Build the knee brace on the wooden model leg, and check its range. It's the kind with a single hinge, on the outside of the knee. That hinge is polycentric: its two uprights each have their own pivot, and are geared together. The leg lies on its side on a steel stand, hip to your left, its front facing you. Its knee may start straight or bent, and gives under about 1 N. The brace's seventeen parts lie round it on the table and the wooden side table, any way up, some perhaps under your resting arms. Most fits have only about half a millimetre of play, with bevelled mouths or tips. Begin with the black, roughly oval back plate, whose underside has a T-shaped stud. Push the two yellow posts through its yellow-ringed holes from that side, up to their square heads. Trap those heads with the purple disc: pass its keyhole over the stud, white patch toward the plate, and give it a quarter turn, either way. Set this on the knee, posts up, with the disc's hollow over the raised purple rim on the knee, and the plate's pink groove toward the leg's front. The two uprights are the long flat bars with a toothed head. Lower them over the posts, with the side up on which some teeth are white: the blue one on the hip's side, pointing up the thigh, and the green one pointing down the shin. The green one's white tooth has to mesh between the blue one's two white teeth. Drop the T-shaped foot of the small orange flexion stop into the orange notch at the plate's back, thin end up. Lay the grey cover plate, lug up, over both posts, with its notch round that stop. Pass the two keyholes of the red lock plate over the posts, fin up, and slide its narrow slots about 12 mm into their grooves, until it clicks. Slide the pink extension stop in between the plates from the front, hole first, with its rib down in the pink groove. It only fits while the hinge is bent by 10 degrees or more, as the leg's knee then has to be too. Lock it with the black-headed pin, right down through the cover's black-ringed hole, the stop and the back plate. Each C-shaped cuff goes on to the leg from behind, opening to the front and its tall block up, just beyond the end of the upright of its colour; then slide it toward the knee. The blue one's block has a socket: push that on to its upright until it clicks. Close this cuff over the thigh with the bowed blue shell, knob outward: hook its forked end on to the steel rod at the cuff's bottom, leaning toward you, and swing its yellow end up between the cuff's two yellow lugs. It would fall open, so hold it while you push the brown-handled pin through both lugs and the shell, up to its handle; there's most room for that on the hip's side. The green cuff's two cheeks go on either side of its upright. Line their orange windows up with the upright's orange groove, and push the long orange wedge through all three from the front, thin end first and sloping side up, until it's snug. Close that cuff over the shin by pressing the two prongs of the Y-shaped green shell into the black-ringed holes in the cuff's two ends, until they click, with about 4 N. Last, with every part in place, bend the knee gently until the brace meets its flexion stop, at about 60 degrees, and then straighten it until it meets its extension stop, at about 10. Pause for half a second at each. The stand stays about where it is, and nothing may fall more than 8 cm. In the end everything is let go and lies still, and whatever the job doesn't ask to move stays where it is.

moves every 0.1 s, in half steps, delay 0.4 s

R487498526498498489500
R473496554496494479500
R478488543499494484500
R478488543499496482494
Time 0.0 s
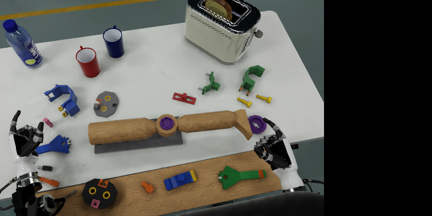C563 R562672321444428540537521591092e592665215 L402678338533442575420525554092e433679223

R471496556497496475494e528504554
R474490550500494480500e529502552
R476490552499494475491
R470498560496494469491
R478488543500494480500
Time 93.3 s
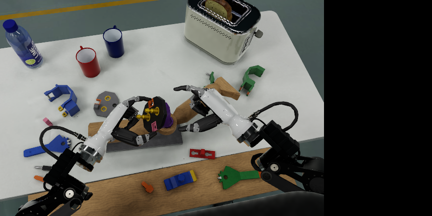C563 R508652329401494485488465593086e612646270 L491656328599510510492487599079e402651244

R487498493492502500500 L498498500500502512490
R485498493489502502500 L496498501500502510490
R485496493491502502500 L496498501500502510490
R487496495494502501500 L496500499500500510490
R492496499
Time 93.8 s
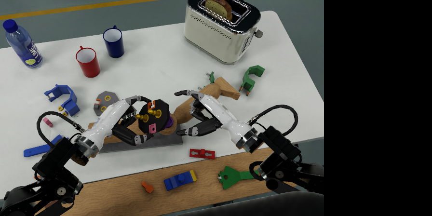C563 R507654327401491492494483598086e612647269 L490656327595532505498489599079e399642248

R496496499
hold
hold
hold
hold
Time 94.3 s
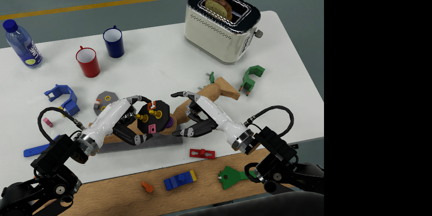C563 R505654327401490494495488599086e610648271 L490656327593537505499489599079e399640249

hold
R486500497
R478500498
R476494497
R485496501
R488498500500498500500
R488500500
R488500500
R487498502
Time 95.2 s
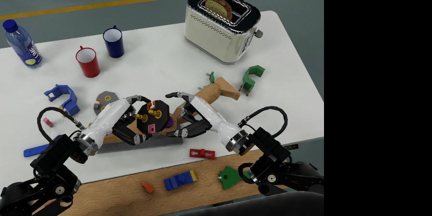C563 R501653326401489494495488599086e608649273 L490656327593537505499489599079e399640249

R487498502
R488498500
R494500501500500500460
R500500502500500500460
R500500500500498500460
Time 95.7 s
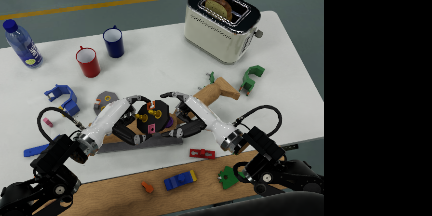C563 R497653326401490493494489599086e606650274 L490656327593537505499489599079e399640249

R500502500500498500460
R500502500500500500460
hold
hold
hold
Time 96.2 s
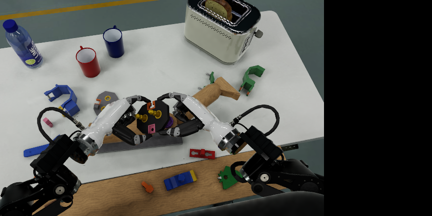C563 R497653326401489493494489599076e605651275 L490656327593537505499489599079e399640249

hold
L500500500500500500514
L500500500500500500511
L500500500500500500508
hold
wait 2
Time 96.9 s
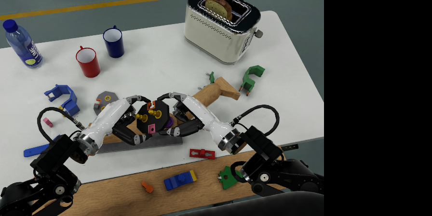C563 R497653326401489493494489599076e605651275 L490656327593537505499488599081e398640249

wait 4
R502500502499496508490 L476490499
R502502502495494515490 L453480499500502502500
R504508501493496513490 L451482501
R504510501490494519490 L467480504504512511472
R506508503489490526490 L481478505506522520472
R506512503493494515490 L488482508506512513489
R504510501493496513490 L493484507504510513472
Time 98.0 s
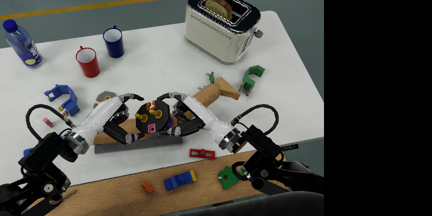C563 R497653326402482490492490599076e605652273 L484654327593538504500488599082e396637246

R502504498492492519490 L493486503503516517471
R504508503491494517490 L493482507505514515491
R504508503493494515490 L499494504504510511500
R502506500495494517490 L508502501502510509500
R502506502493496517490 L515506499502510509500
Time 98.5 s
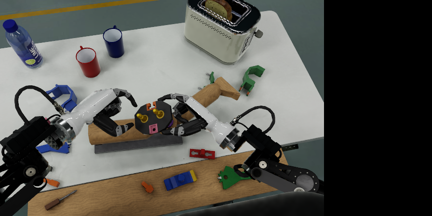C563 R498655326408463485485496599076e604655269 L480649327586551492518486597029e394630247

R502504500493496513490 L513504498502508509500
R502504500493494515490 L509502498501504504500
R504506501492492521490 L504502499
R502506500493496513490
L502504498
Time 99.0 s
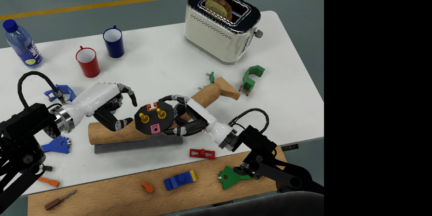C563 R499656327415450483481500598076e602659267 L481649328580558487527485595029e395628249

L502504498
L502504498
hold
hold
hold
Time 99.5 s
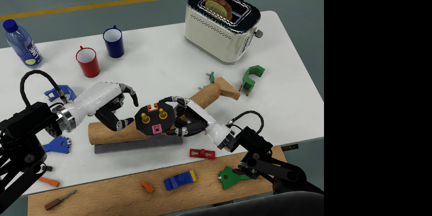C563 R499657327420442483478502597076e600660267 L482648328580559487527484595029e396628250

hold
L511508498
L519512495
L522514494
L513508498
L509506498
L508506500498500500500
L513508498
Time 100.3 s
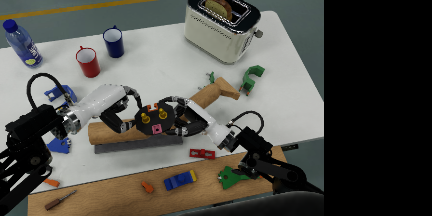C563 R499657327420442483478502597076e600660267 L485651327580559487527485595029e397629251

L513508498
L511508498
L507506497
L504502499500500500471
L502500500500500500471
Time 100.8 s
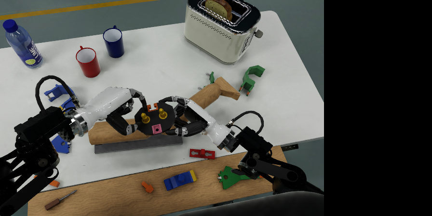C563 R499657327420442483478502597076e600660267 L487652327580559486527485595029e398630252

L500500500500500500493
L500500500500500500493
L500500500500500500493
hold
hold
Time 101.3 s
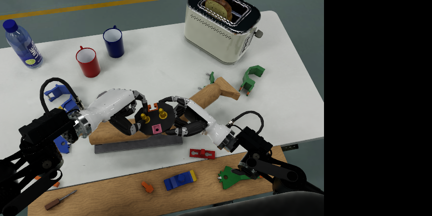C563 R499657327420442483478502597076e600660267 L488653326580559486527486595010e398631253

hold
hold
R500500500500500500520
R500500500500500500520
R500500500500500500514
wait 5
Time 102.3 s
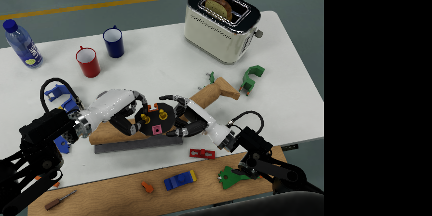C563 R499657327420442483478502597088e600660266 L488654326580559486527486595010e398631253

R500500498
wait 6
R526514505502500498500
R553526512502502498500
R550526516
R548500515505510497500
R556472517509518496500
R560466515509520496500
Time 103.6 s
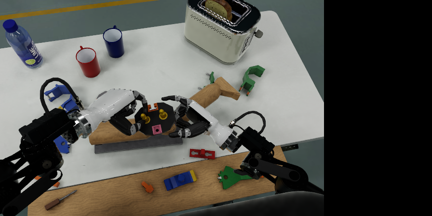C563 R504659328420442482478501598088e602659265 L488653326580559486527486595010e398631253

R535484507505510497500
R535482509505510497500 L506516511501500504493
R550468514507516495500 L512532521504502509493
R558464515509520494500 L518538524504502511493
R535482507505512497500 L512522514503500507493
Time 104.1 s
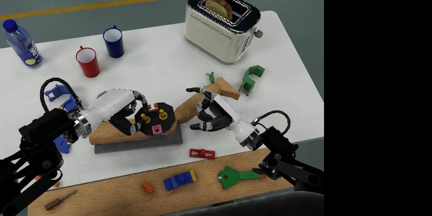C563 R516655332417445489490496599088e610655261 L488653326580559486527486595010e399631254

R535482509505510497500 L515526519501494504493
R548470515507516495500 L517540530500490508493
R558466517509520494500e521480475 L523550529498490510493
R533482506505512497500e512492482 L515528517499492506493
R531486506505510497500 L513522515497490504493
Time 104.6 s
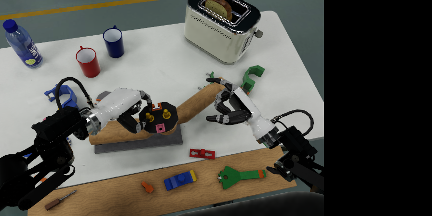C563 R527647335415448497503489599088e615650257 L491661332575565489527484595010e403634258

R548470513507516495500 L514530521495484505493
R558464517509520496500 L520538522493484507493
R533484508505510497500 L514522513495490503493
R533482508505510497500 L507522507498494502493
R548468513509516496500 L503534507496494501493
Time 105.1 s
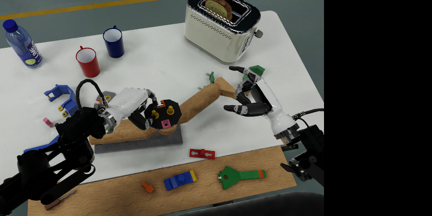C563 R540638339413451506518481597088e619646252 L495671338572569495517489598010e409637263

R548468513509518496500 L505540505496496501493
R533480508505512497500 L504528503498496502493
R525486507503508496500 L502512500e503492507
R527484507503508496500 Le499484506
R525486507504508499500
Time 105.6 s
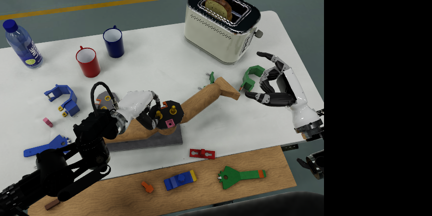C563 R551631343413453515530474592088e623641249 L497678341571571498510493599010e413640266

R519490506502506498500e500504490
R515490505502506498500
R510498502
R510494502502504500500
R510494502
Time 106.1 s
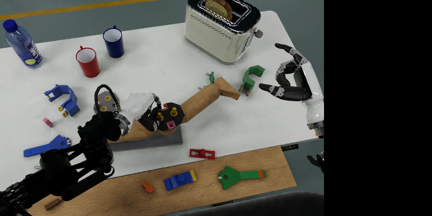C563 R558626345413454520536470588088e624638248 L497680341570571498510494599010e414640267

R510494502502504498500 Le497482506
R510494502 Le497480506
R506494501
Re497510495
Re494512497
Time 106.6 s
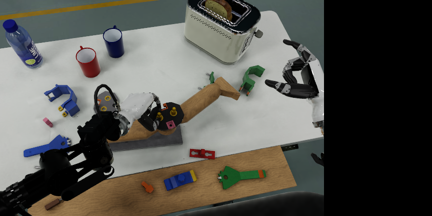C563 R560625345414454523539469587088e624639246 L497680341571570498509494599010e414639267

hold
hold
hold
hold
hold
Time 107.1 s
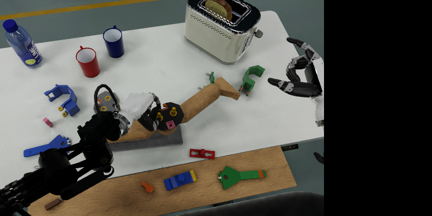C563 R561624345414454523540468586088e624639246 L497680341570571498509494599010e414638268

hold
L500506500496498497493
L500512500493496495493
L502514500494498497493
L504510499
L503510496
L503512496e501490504
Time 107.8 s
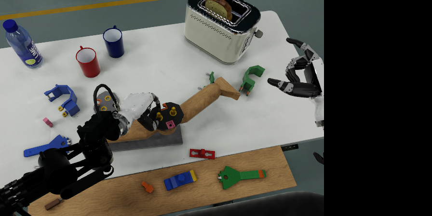C563 R561624345414454523540469586088e624639246 L496681341572570497508496600010e414637268

L502510498e503488507
L500506502
L500506500
L500504500
L500504500
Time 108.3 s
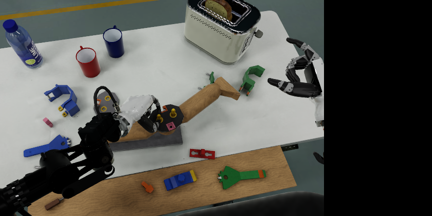C563 R561624345414454523540469586088e624639246 L497683341572569497508497600010e414637268

L500504500
L500504498
L500504498
L500504498
hold
L500504498500500500522
L500504498500500500522
L500504498498500500513
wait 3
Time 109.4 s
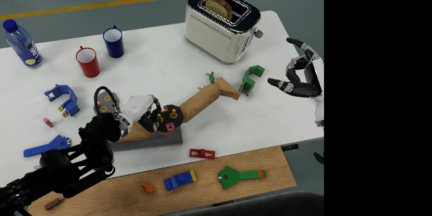C563 R561624345414454523540469586088e624639246 L497684341572569497508497600021e414636268

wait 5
L476472499502500500500
L450446497504498499500
L431458499509496498500
L428488494511496498500
L422504491511492498500
L449506492506494499500
L451508491506496499506
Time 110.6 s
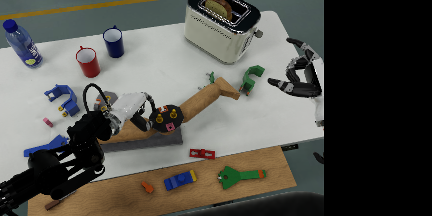C563 R561624345414454523540469586088e624639246 L489677340573568499507494600022e408634264

L439506488508496500506
L421514489508492501500
L451510493506496501500
L451512491504496503500
L437510490505496505500
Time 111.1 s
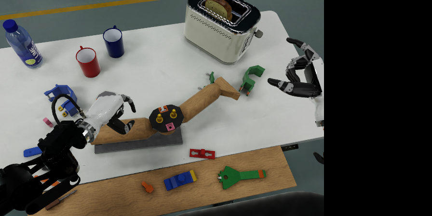C563 R561624345414454523540469586088e624639246 L474677338574567507503486599025e400632254

L423514489507492505500
L451510493506494503500
L451514491501496504506
L437514490503496507506
L421518489502494509505
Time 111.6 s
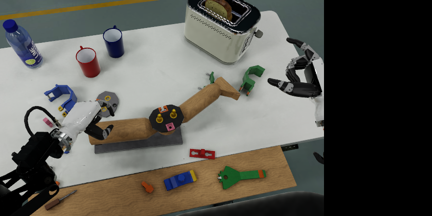C563 R561624345414454523540469586088e624639246 L459679336573567515500479598025e394631245

L451512491501496504500
L451512493501496506505
L437516490500496508500
L423520489500494508500
L451514491501496506500
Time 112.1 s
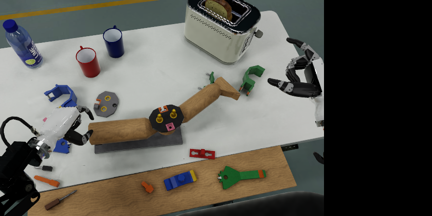C563 R561624345414454523540469586088e624639246 L446682334569570518497477597028e391628238

L451514491499496506505
L439518490499496508505
L423522487496494509500
L453516491497498507500
L453516491497498507500
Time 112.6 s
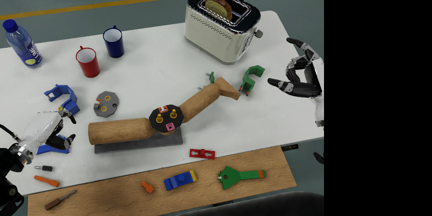C563 R561624345414454523540469586088e624639246 L433685332565573520497476597031e389626234

L441520489497498507500
L425526488494494509500
L451518491495496507500
L453516491495498507500
L441522489492498509500e499510494
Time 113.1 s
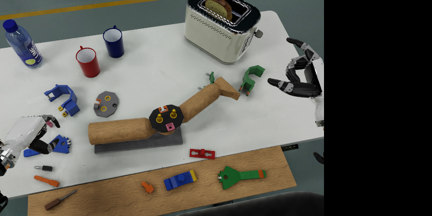C563 R561624345414454523540469586088e624639246 L418689330560577520496478598032e389625231

L429526489492496509500e501512496
L457518492495498505500
L457520492493498505500
L449524492491498504500
L443524491491496506500
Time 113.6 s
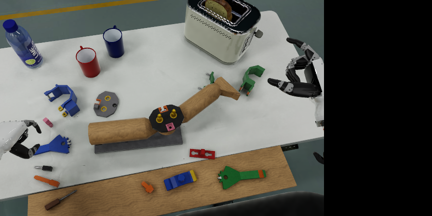C563 R561624345414454523540469586088e624639246 L403694328554582517495483598032e389626231

L456518494493498507500
L470522496495498503500
L482524497
L489526496498500502500
L491520496
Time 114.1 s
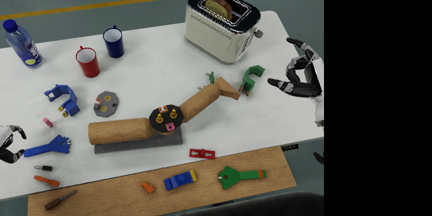C563 R561624345414454523540469586088e624639246 L391700325550586512493490599032e389628233

L493516497498500502500
L493516497
L493516497496500501500
L493516495
L493514497
